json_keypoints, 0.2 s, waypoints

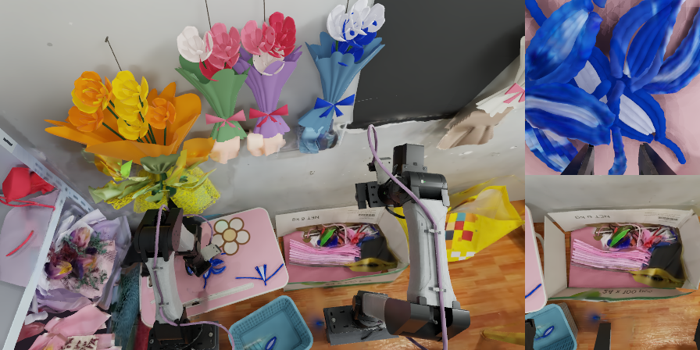R 272 -324 771, 44 -1 -90, -2 -100 0, 90. L 258 260 330, 0 0 -100, -79 -62 0, 25. Camera -93 12 1455, 57 -3 -82, -10 -99 -3
{"right": {"points": [218.4, -323.7, 878.2, 273.0, -269.7, 770.9, 270.4, -379.2, 770.4]}, "left": {"points": [258.6, 259.7, 450.2, 240.4, 246.2, 330.3, 275.8, 274.0, 330.2]}}

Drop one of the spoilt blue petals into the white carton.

{"right": {"points": [218.4, -323.6, 878.2, 272.9, -269.6, 770.9, 270.3, -379.2, 770.4]}, "left": {"points": [256.6, 260.1, 450.0, 238.2, 246.2, 330.1, 273.5, 273.7, 329.8]}}
